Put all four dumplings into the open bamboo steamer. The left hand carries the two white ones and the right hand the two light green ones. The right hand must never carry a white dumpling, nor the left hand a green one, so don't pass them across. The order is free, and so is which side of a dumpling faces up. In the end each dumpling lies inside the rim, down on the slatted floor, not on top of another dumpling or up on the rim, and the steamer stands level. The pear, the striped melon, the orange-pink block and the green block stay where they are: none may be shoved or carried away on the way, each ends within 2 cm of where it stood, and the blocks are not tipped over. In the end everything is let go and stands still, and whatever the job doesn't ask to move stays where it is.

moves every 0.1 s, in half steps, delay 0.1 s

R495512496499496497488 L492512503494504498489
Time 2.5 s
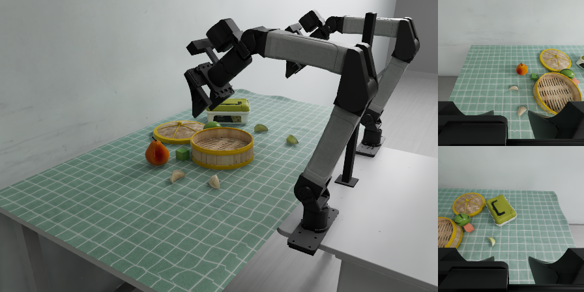C524 R572592636439568541554498584074 L492585505436567538553503585074

R490524494500492494488 L485524505489508496489
R481546488500482489500 L468548509478518491495
R477570482500474483500 L454574512467526487506
R473596476498466478500 L449592514459536484500
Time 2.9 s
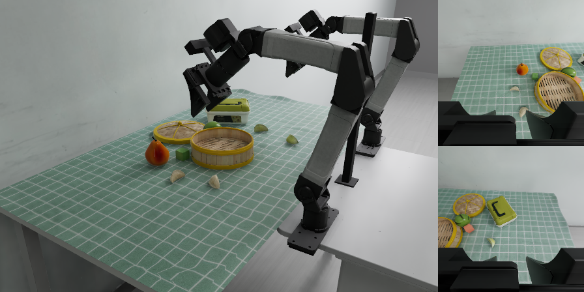C524 R571591636438566541552496585063 L489586506437569537556507582063

R471616471496462473500 L451594510459540484500
R471620469494460472500 L455584506463544485500
R471610469497460475500 L457578504464546488500
R473600470497460480500 L464576505467550487500
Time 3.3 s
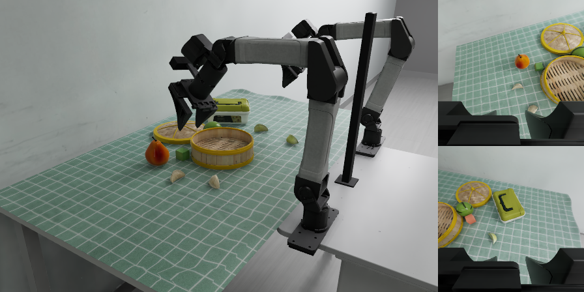C524 R567602633438572532538491592062 L481598509448578534571517569061

R475598471499460480500 L470580505465552486500
R477596471500460483500 L477582504467552485500
R478596470500460483500 L484582502468554483500
R480592470500460485500 L489580500470554484500
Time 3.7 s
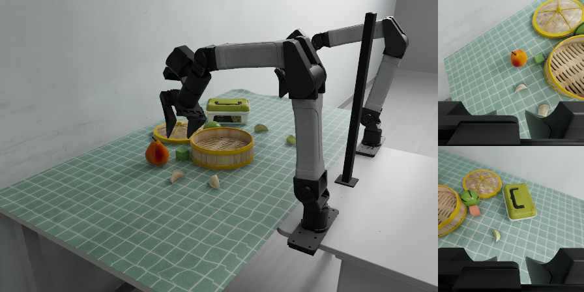C524 R562611631438575524522487597062 L474607512457584534585524547061

R480588470501460486500 L493578501472554484500
R481584471501460487500 L497576501476554486500
R484582470503462488500 L502574501476556486500
R486578471502462490500 L504570501477556487500
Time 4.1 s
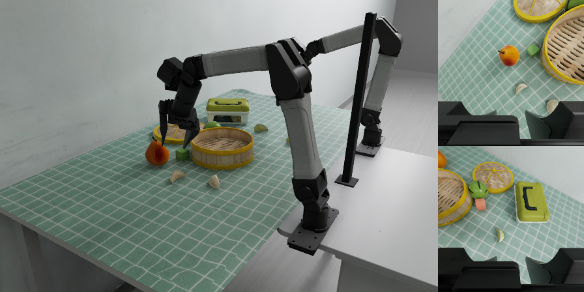C524 R558618629437576516506484599062 L470615514467588534594527522061

R488576471502462490500 L506568502480556485500
R489574474502466490500 L509564504482556486500
R491572475500470489500 L514562503484556487500
R497564475497476490500 L518552499486542488500
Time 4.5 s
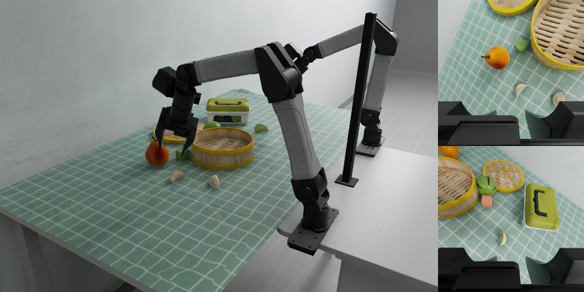C524 R555623627435575509490479597062 L468621517477591535596527492061

R499562476496482490500 L519548497487540488500
R501560477494486487500 L519548497488540487500
R503560475493488486500 L519548497488536487500
R505562476491490484500 L520552497488538487500
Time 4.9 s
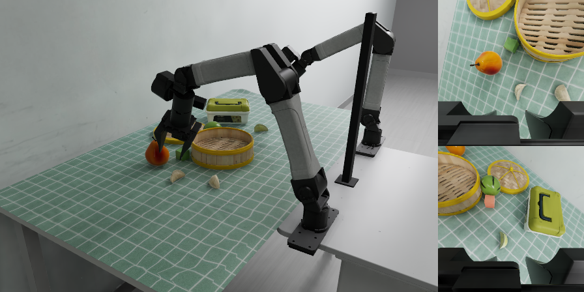C524 R553625627434575507486478597062 L467623518481591536593528477061

R504556478491492486500 L521552496490542487500
R501554481491492486500 L521550496491538486500
R499550482492492488500 L522552494491530486500
R499540482493492491500 L522548489491520484500
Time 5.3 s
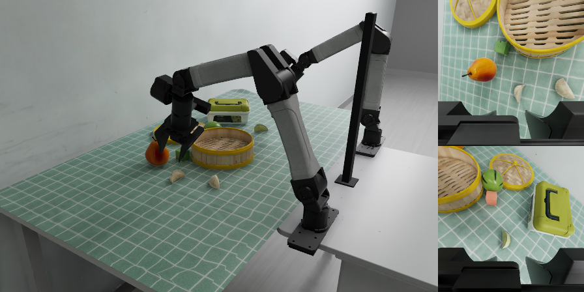C524 R553629626437578505484481597062 L467625519487592537587529460061

R498532484495492491500 L520540487491512484500
R498526484496492494500 L521538485491506484500
R498526484496494494500 L521538485491504484500
R499526487494494493500 L519536484493502484500
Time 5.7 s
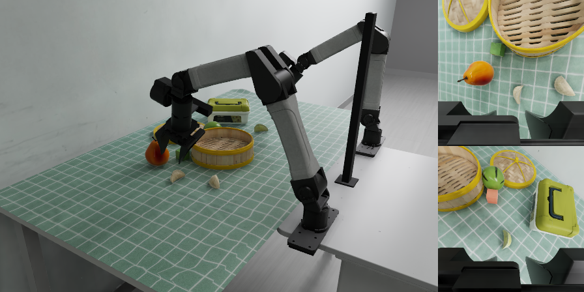C524 R553630626438578504483481597062 L468627519489592537585528455061

R499526487494494493500 L517532485493500486500
R500524489496494494500 L513520490496500490500
R501514492497496497500 L509510495
R500504494 L504502500
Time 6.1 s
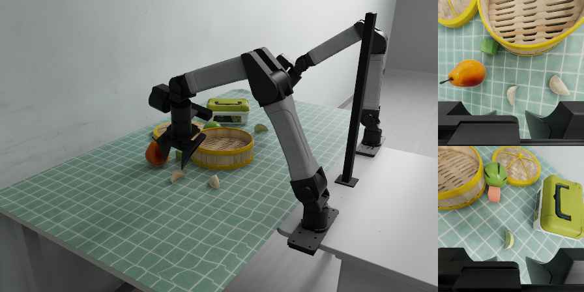C524 R552633625440580502481483597062 L470631518495594534586521453061

hold
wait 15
R498506499 L497500507499502502500
R494512500499500497500 L497504514499504502500
R478526500499498493500 L494520526498510499500
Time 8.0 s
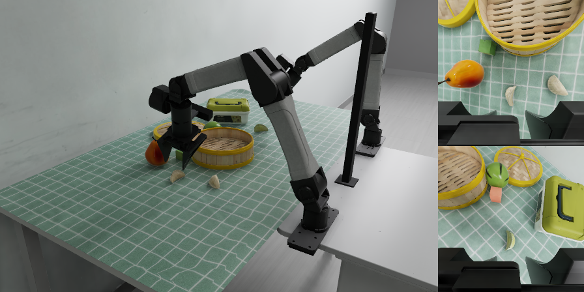C524 R552633624440580501480484597062 L470631517496594534586520453061

R463536500497496492500 L494536536497516497500
R452536502497498492500 L497556533493518491500
R452532502498502495500 L508568529492520488500
R462524504498506495500 L511560520492520488500
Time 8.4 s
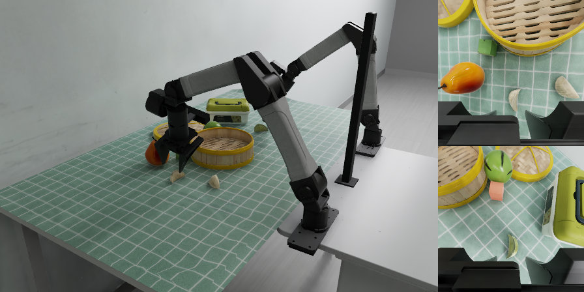C524 R548641623445584497477488596062 L468636521499595533584518450061

R470520505499508497500 L513548512494518489500
R481512510501510498500 L512528509494516493500
R488506513503510499500 L512516509496512494500
R488498514504510501500 L515510506498510495500
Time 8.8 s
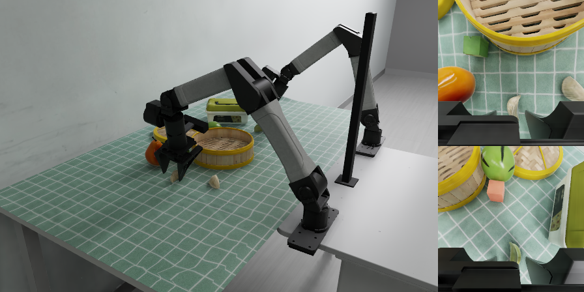C524 R545645622448585495476491597062 L467643522504595530582514444061

R488498513504510501500 L515508506498508495500
R490498513504508501500 L517508505498506495500
R490498513504508501500 L517508505498506495500
R490498513504508501460 L516508504496506494460
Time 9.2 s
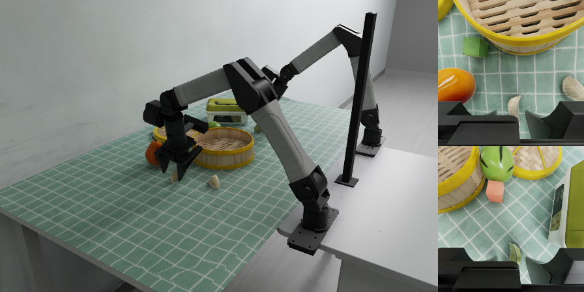C524 R545645622448585495477491597062 L467643522505595530581514443061

R491498512504506501460 L516508504496506494460
R494498509504504501460 L512508503497504497460
R495498507502502501472 L507504503499502497473
R496496505501502503478 L504502501500500500481
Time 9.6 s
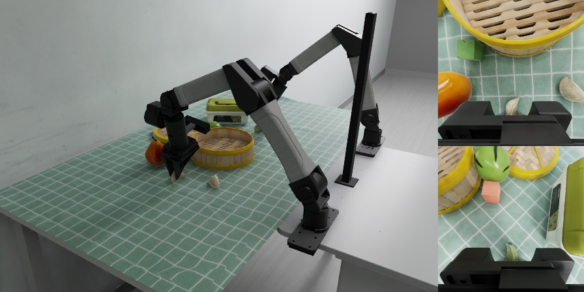C524 R544645623448585498480490597023 L469644522507596529580512441019

R497496501499500502478 L502502501500500500482
R500498500499500502478 L502502501500500500482
R501490498501504498490 L502494501
R501480498501510496490 L502484501501500503490
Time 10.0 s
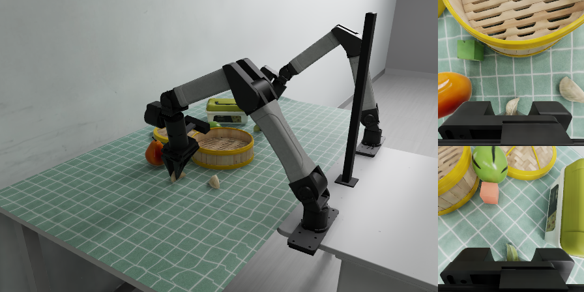C524 R543645623447585498480489597023 L469644522507596529580512441019

R493454486506522496490 L505456504505496509490
R489432474507532492490 L507428509508494512490
R486416454509540493490 L516398524509478514490
R485404447509544493490 L523372535511462515490
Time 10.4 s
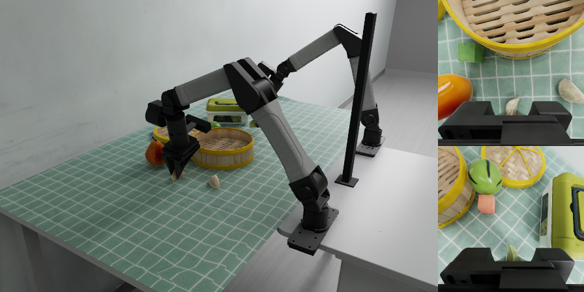C524 R538638622446584507489485598023 L470642524507595529580513441019

R491404447510546496490 L526366543514450514490
R497406454510548496490 L523370544513442512490
R514434471509542493490 L510392528511446511490
R526462484506534490490 L502412512509454510490
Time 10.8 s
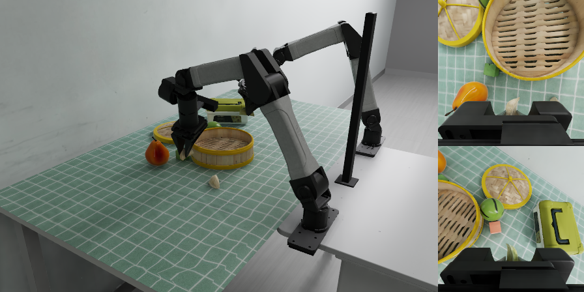C524 R528621612444580521507479598023 L476628533499594535588518455019

R539498499502524484490 L495436491505466509490
R543516506501516481490 L490448483503474510490
R538520507500510483490 L486450486502482512490
R531518504500506485490 L486450488504486512490
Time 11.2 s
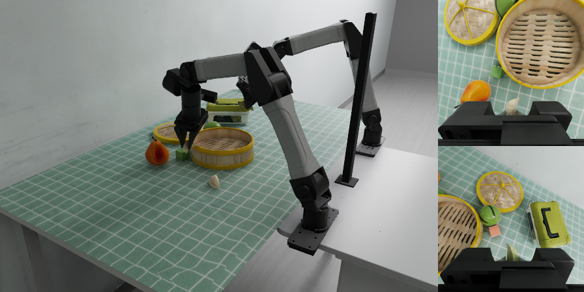C524 R529617611446579529518477596023 L477625535495593536593517467019

R527514502499502487490 L485450490504490512490
R526514500499502487490 L485450490503490514490
R522512500500500489490 L486454492504492512490
R514508501499500493490 L490466494504494510490
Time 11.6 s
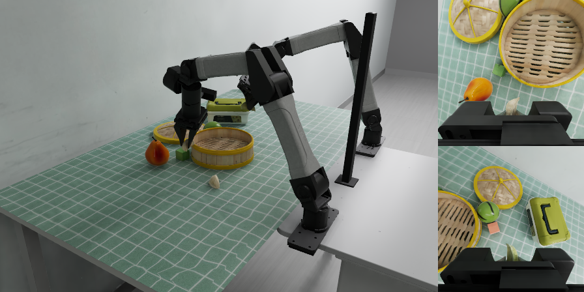C524 R531618611450581530519476595023 L477622534492593536593520470019

R508504501 L493484497502496505490
R504502501 L495502496
L496512499
L498514499
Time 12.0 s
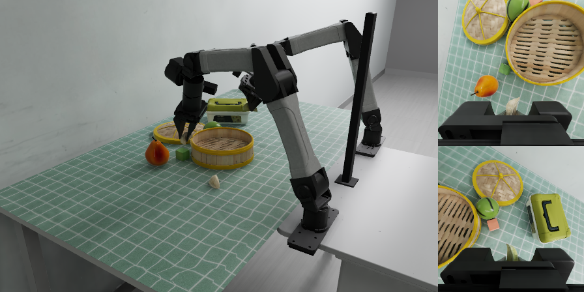C524 R532619611452582530518476595023 L476617534487592537593524472019

L499514502
L499514502
L499512502
L499512502
L499512502
L499512502
L499512502
L499512502
L499512502
L499510502
L500508500
hold
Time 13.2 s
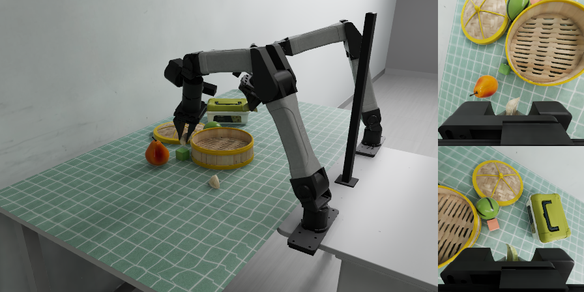C524 R532619611452582530518476595023 L476618534488592537593524472019

hold
hold
hold
hold
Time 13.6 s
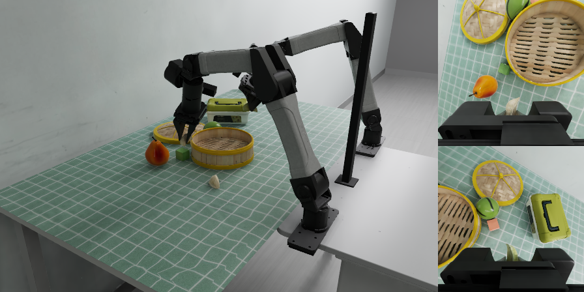C524 R532619611452582530518476595023 L476618534488592536593523472019

hold
L504498506500504500490
L507498514
L523492535502510501490
L534486555503516503490
L547480577504522506490
L551474587506524507490
L534472570506518507490
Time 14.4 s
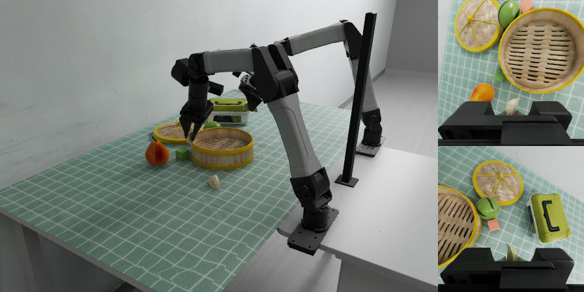C524 R532619611452582530518476595023 L483619542491592537590523463019

L530472570508516507490
L532476571508516507490
L529480563507514505490
L533496569503516503490
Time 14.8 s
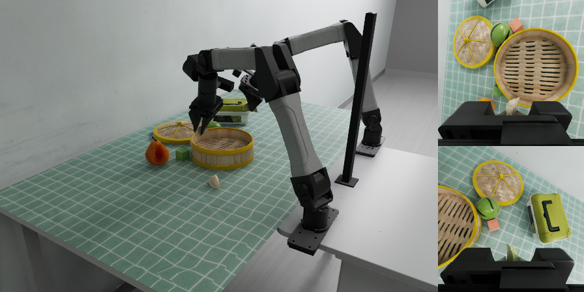C524 R532619611452582530518476595023 L488618550493592540587525457019

L532510571502516501490
L524510557502512501490
L524528548497510497490
L518542542495510496490
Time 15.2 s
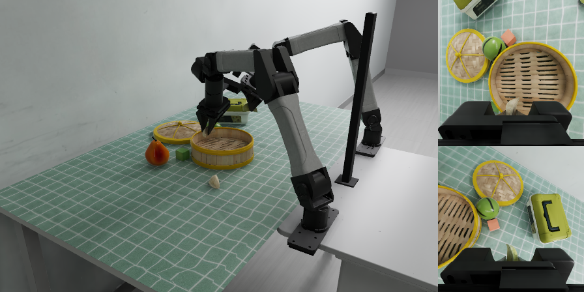C524 R532619611452582530518476595023 L493622559497592539583524450019

L508528533497506497490
L507542525493504495490
L506548522493504495490
L504540521493504497490
